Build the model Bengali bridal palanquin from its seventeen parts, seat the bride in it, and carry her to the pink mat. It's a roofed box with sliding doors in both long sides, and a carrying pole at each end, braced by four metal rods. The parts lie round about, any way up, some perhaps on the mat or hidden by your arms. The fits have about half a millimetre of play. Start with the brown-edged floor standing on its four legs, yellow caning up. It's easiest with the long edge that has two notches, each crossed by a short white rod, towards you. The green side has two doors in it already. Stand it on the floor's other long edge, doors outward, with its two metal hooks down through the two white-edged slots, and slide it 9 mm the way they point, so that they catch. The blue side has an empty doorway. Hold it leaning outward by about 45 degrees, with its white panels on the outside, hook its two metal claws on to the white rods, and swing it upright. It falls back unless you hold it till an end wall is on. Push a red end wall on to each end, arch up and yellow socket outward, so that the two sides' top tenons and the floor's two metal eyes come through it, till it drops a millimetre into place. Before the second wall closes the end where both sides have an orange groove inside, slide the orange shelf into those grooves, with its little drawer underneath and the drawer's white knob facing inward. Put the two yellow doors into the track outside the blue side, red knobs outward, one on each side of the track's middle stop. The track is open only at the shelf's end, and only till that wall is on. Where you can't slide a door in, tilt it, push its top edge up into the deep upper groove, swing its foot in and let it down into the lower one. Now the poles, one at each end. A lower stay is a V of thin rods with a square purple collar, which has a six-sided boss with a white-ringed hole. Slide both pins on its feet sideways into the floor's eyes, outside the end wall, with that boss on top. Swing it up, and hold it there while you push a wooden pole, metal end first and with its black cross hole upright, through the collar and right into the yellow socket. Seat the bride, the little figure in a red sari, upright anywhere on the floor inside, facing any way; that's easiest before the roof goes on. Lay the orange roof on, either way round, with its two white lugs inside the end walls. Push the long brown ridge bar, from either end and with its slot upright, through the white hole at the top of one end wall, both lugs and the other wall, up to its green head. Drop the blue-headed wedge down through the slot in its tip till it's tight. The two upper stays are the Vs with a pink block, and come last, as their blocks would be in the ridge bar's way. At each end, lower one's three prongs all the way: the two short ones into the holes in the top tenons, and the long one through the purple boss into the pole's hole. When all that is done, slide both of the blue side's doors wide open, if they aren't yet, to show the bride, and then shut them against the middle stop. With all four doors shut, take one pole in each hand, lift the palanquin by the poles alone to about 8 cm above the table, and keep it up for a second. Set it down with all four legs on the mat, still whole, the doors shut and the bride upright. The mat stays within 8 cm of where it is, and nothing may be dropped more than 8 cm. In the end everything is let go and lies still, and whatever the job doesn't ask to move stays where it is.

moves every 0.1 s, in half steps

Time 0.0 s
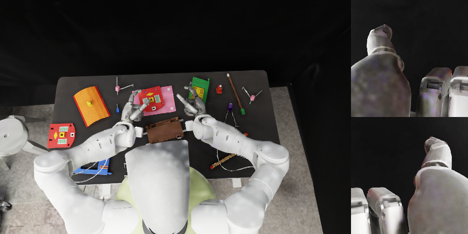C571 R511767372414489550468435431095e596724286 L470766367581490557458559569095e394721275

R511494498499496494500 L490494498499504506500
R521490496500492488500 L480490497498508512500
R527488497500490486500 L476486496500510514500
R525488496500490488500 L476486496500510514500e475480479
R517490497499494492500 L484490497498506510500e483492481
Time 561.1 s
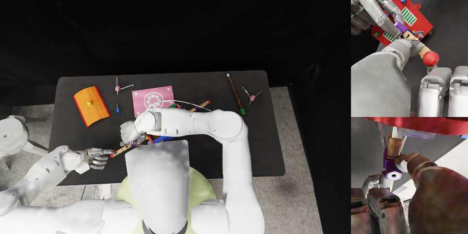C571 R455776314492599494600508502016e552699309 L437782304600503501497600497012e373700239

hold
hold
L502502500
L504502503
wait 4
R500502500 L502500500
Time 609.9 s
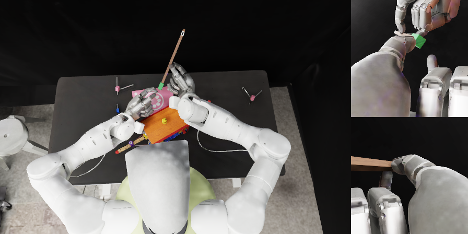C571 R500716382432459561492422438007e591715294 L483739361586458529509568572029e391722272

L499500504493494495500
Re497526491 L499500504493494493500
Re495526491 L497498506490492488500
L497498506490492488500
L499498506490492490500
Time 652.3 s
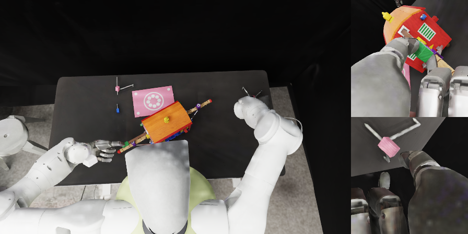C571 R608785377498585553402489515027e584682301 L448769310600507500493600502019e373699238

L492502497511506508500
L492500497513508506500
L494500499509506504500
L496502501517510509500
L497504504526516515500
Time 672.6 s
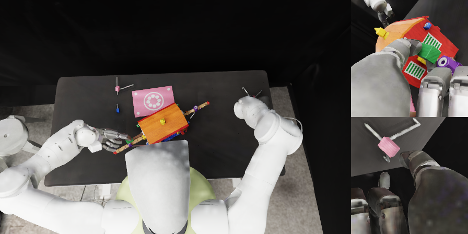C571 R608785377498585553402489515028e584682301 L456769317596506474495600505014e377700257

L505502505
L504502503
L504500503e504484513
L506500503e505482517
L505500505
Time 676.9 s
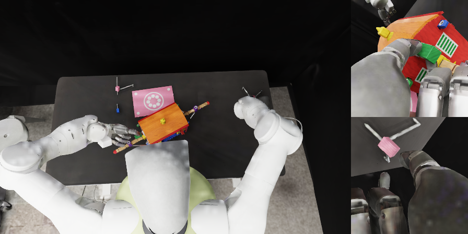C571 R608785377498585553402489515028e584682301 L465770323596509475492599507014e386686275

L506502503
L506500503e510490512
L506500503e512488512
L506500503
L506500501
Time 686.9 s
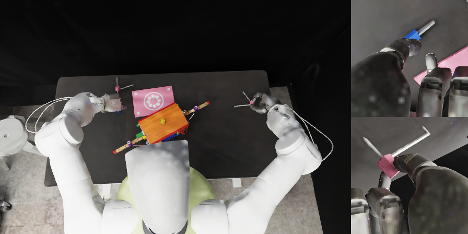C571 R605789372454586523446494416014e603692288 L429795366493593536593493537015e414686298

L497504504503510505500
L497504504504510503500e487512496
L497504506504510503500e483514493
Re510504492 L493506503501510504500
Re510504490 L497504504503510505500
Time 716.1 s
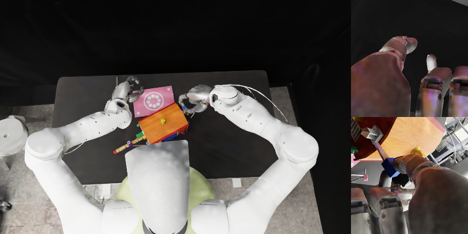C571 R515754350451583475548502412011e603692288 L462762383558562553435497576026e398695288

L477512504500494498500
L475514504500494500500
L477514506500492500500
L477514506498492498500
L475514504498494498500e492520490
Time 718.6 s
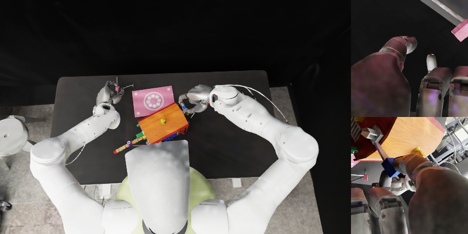C571 R515754350451583475548502412011e603692288 L433780388544561566416502554026e395710283

L485512503e499520492
L487510504498496498500e498520489
L486512500
L490508500
L489508502500498500500
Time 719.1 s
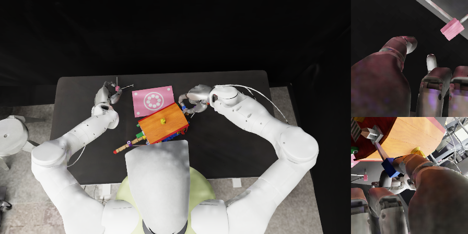C571 R515754350451583475548502412011e603692288 L430782389542561567414503552026e395713282

L491506503
L494506501500498500500
L494506501
L494506501500498500500
L496504501
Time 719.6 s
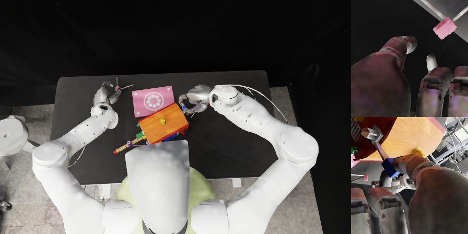C571 R515754350451583475548502412011e603692288 L428783390541562567413503550026e396714282

L496504501500498500500e499514494
L496504501e499516492
L492508499498498500500
L494506501
L494504501500498500500
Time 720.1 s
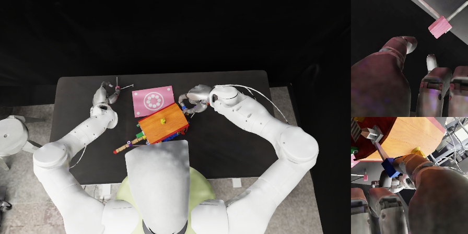C571 R515754350451583475548502412011e603692288 L426784390540562568413503548026e396716281

L496504501
L494504501
L496504501500498498500
L496504499
hold
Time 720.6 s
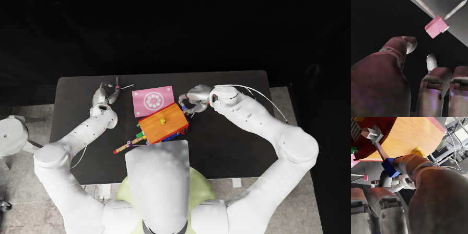C571 R515754350451583475548502412010e603692288 L425785390539561569412504547026e396716281

hold
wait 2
L502504500
R500500500498498502492 L502506502
R500502500 L502506502
L502508500
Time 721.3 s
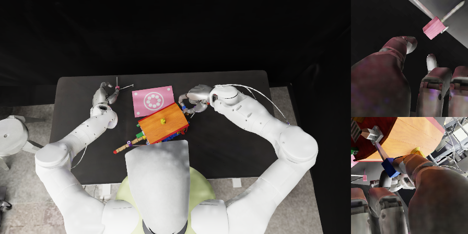C571 R515755350451583474549501413010e603692289 L425786391539561569412504547026e397717281

R500502500498498502492 L504508501
R502502502497498504492 L504508501
L502506500
R500502500497498504492 L502506500
L502506500
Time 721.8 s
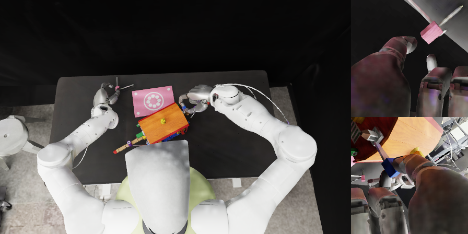C571 R515755350449582472549501413010e602692289 L425788391539561569412504547026e398719281

L502508500
R500502500498498502492 L502508500
R500502500 L504508501e503516494
R502504500497500504492 L504508503e503516494
L502510500
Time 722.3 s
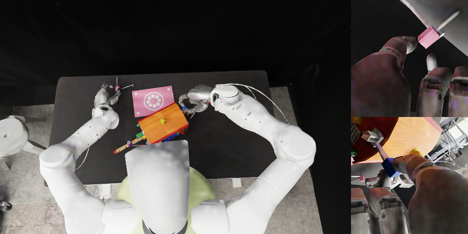C571 R515756350448580471550500413010e602693289 L426790391539561569412504547026e399721281

R500502500498498502492 L504506501
R500502500 L504508501
L502508500
R502504500498500502492 L502506500
R500504502 L504506503
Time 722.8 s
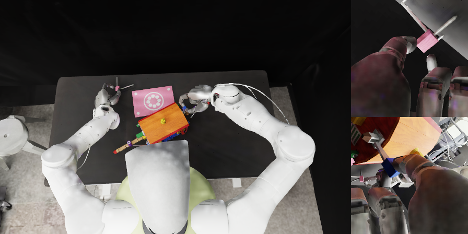C571 R516756350448580470550500414010e602693290 L426791391539561569412504547026e400722281

R500504500 L504506503
R500504500 L504506503498502502500
R500504500 L503506505
R500504500e500514498 L505506505e507514497
Re500514498 L504504503e505514495
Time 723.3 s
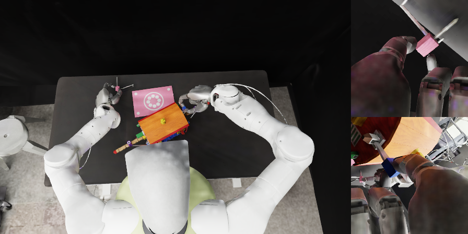C571 R515757350448579469550500414010e602695290 L427793393539562568412503548026e402724282

R502506500 L502506500
R500506500 L504504503
R500506500 L505506505
R500504500500498502492 L505506505
R500504500 L506506503
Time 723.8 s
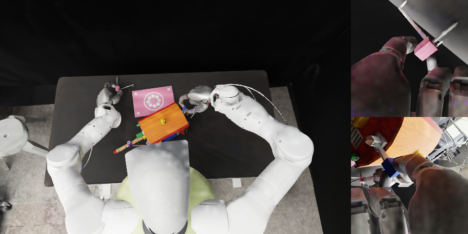C571 R516758350447579469551500414010e602696290 L428794394539562568412503548026e403725282

R500506500 L502502502
R500508500 L502500500
R500508500
R500508500
R500508500498500502492
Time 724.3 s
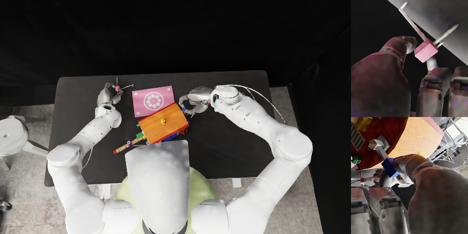C571 R516760350447579469551500414010e601696290 L428794394539562568412504548026e403725282

R500508500
R500506500
hold
hold
hold
R500504500 L500500500500500500472
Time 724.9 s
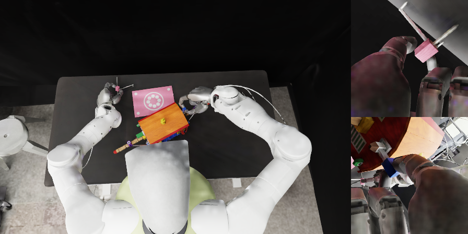C571 R516760350447578468550500414010e601697290 L428794394539562568412504548020e403725282

R500506500 L500500500500500500472
R500506500500500502492 L500500500500500500488
R500506500 L500500500500500500488
R500506500 L500500500500500500488
R500506500
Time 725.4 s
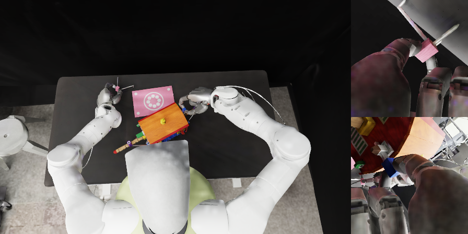C571 R516762350446578468550500414010e601698290 L428794394539562568412504548014e403725282

R500508500498500502492
R500508500
R500508500
R500506500
R500500500
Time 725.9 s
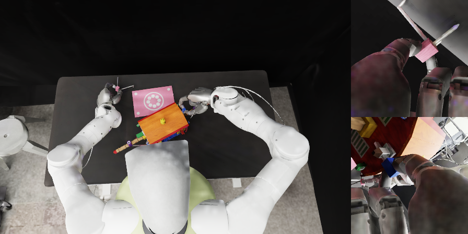C571 R516763351445577468550500414010e600699291 L428794394539562568412504548014e403725282

hold
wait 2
R500504500
R502504500
R502504500
hold
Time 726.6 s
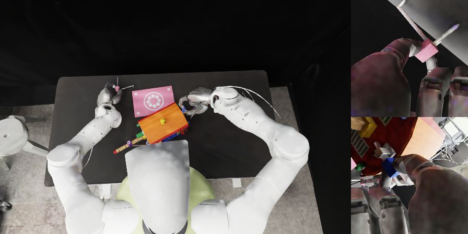C571 R516763351445577468551500414010e600699291 L428794394539562568412504548014e403725282

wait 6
R500502500500500500518 L500496498
R500502500500500500518 L500492498
R500502500500500500513 L498492498
L498494498
L498494500
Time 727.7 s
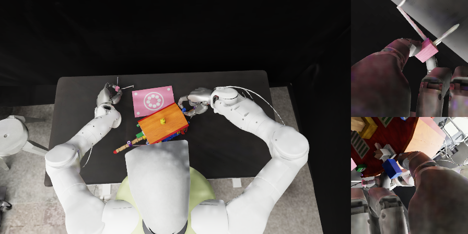C571 R516763350445577467551500414024e600699291 L428793393539562568412504548014e402724282

L500494500
L500492498
L500492498
L498492498
L498494498
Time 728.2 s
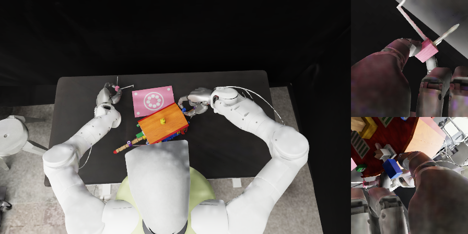C571 R516763350445577467551500414024e600699291 L428791393539562568412504548014e401723281

L498494500
L500494500
Re505510495 L500494498
Re505512495 L498494498
L498496500
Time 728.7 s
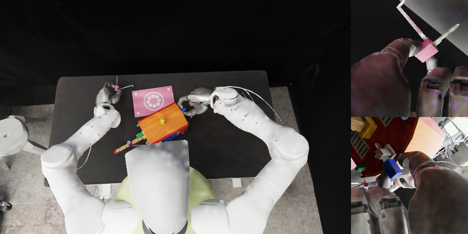C571 R515763350445577467551500414024e601700290 L428789392539562568412504548014e400722281

L500498500
Le499508494
Le499508494
hold
hold
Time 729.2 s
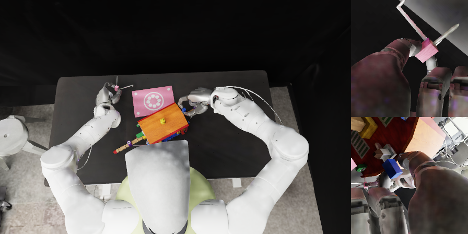C571 R515763350445577467551500414024e601700290 L428789392539562568412504548014e400723280

hold
hold
hold
hold
R502492500 L498498487
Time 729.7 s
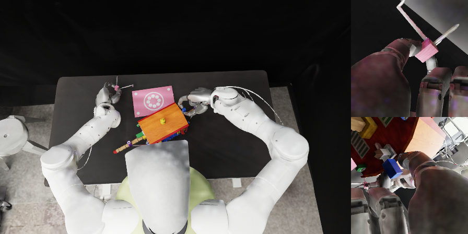C571 R516763350445577467551500414024e601700290 L428789392539562568412504548014e399723280

R504484501 L496494477
R506480503 L490494474
R504480503 L492494474
R504480503 L493494472
R504484503 L494494479
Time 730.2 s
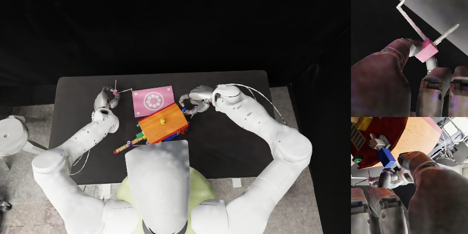C571 R517759351445577467551500414024e602698289 L427787386540562568412504548014e394721276

R509488504500504498500 L494494479
R515490505501506496500 L494494475
R519492505499506496500 L492494474500498500490
R521492506499506496500 L492494474
R521492506501506496500 L493492472
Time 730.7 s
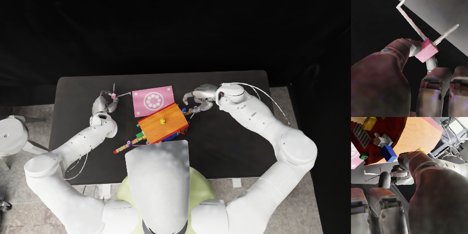C571 R521756352446579470546498411024e604696287 L426786378539562568412504547014e389718272

R515494505 L494494479
R519500505499506496500 L495496481
R523506506499508494500 L496496479
R525508507499508492500 L494498477
R526510505499508492500 L494498477500498500490
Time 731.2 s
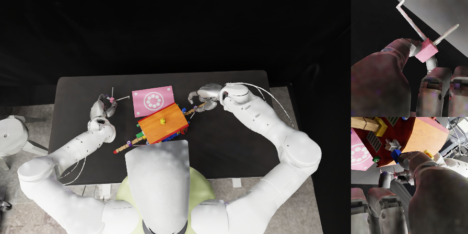C571 R527757354449582473540495409024e607695285 L425785372539562568412504547014e386716268

R526510505501510494500e511506486 L494498479
R527510507501510494500 L494496479
R523508506499508494500 L495498481
R522506504499506494500 L495500481e491504480
R524508504499508494500 L496500477e492504478
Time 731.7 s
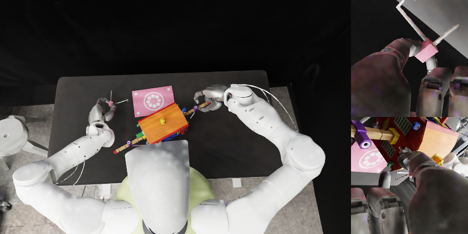C571 R533759355452585477533493406024e609696282 L424784367539562568412504547014e383715264

R525508507499510494500 L494502475
R525508507499508494500 L494500479502498500490
R525508507499508494500 L494502477
R527510507501508494500 L496502477
R524508504501508494500 L495500481
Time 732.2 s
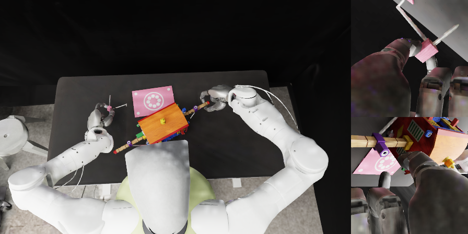C571 R540761357455587481525491403024e610695280 L422784361538562569411504546014e381714260

R522508504499508494500 L495500481
R523508506499508494500 L496502479
R525508507501508494500 L496504477
R525508507501508494500 L496504477
R525510507499510494500 L494504477
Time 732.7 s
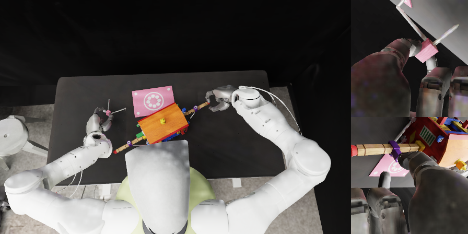C571 R547764358459590484516490402024e612695278 L421785355538562569411504546014e380713257

R527510507499510494500 L494504477
R524508504499508494500 L495504481500498500490e495506481
R522508504499508494500 L497504481e497508481
R523508506501508494500 L496508477
R525508507501508494500 L494506479
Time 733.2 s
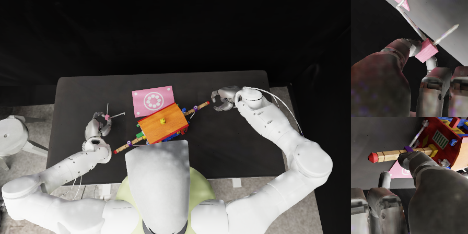C571 R553766360464592487508489401024e613695277 L420786349538562569411504545014e378714252

R525508507499508494500 L496506479
R525508507499508494500 L496506477
R525510507499508494500 L496506477
R524508504499508494500 L495506481
R524508504501508494500 L495506481
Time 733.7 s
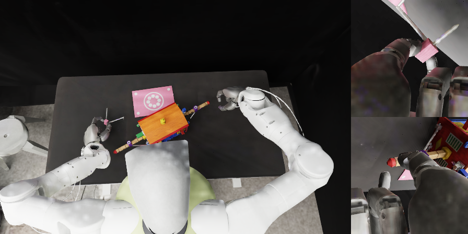C571 R560768361468594489500488401024e613695276 L419788344538562569411504545014e377713249

R523508506501508494500 L496506479
R525510507499508494500 L496508477500498500490
R525510507499510494500 L496508477
R525510507499510492500 L496508477
R525508507499508494500 L496506477
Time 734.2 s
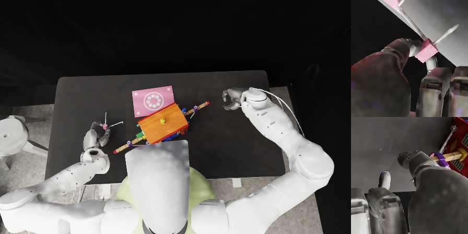C571 R566771363473596491491488401024e614695275 L418789338537561570410504544014e377715243

R522508504501506494500 L496506479
R522508504501508494500 L498504489
R525508507499510494500
R525508507499508494500
R524510504499508494500
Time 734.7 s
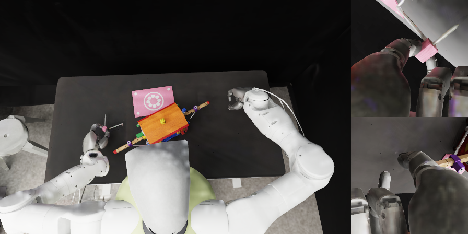C571 R573773364479597493483489402024e614695275 L418790336537562570410504544014e377716241

R525510507499508494500 Le502510488
R525510507501508494500 Le502510486
R522508504501508494500 L501504496
R521508506499508494500
R523510506499508494500
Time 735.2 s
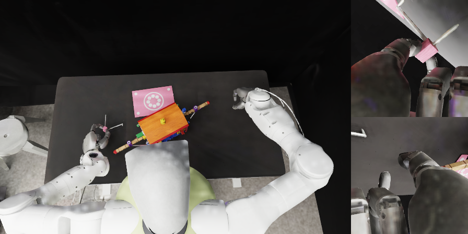C571 R579775366484599494475490404024e614696275 L418790336537562570410504544014e377717240

R523510506499508494500
R525508507501510494500
R525508507501510494500
R525510507499508494500 Le502510486
R519508505499506494500 Le503512484
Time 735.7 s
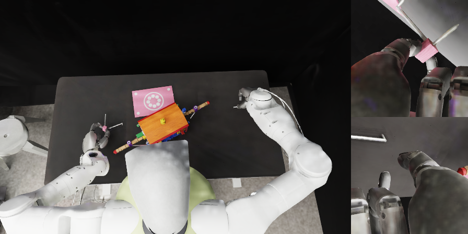C571 R586777367490599495466492406024e613696276 L418790336537561570410503544014e377718238

R520508503499508494505 L498504498
R524510504499508494505
R525510507501508494500
R525510507501508494500
R523510506499508494500
